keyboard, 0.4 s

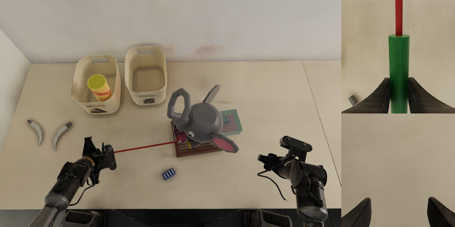R 352 754 156, 14 94 30, 92 0 -40, 57. L -280 803 203, -7 88 47, 15 47 -87, 18. Camera 915, -1 91 42, 100 1 0

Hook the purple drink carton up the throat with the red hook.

R> x1 L> a35 f15 w21 k12 l2 x15
